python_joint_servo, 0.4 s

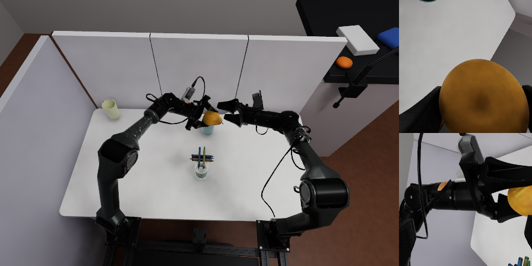R joints 4 88 -67 81 60 -32, 370 -85 363, 36 90 -25, 19 -34 -92, 99. L joints -25 115 -101 -48 52 -36, 419 -36 253, 17 -75 -64, 49 -50 72, 69. Camera -115 -3 1005, 52 1 -86, 3 -100 1
right.servo_j([0.077, 1.541, -1.176, 1.415, 1.039, -0.556])
right.gripper.move(0.099)
left.servo_j([-0.437, 2.015, -1.757, -0.837, 0.900, -0.635])
left.gripper.move(0.069)

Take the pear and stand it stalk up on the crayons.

right.servo_j([0.093, 1.565, -1.194, 1.446, 1.054, -0.578])
right.gripper.move(0.100)
left.servo_j([-0.394, 1.914, -1.623, -1.068, 0.885, -0.799])
left.gripper.move(0.064)
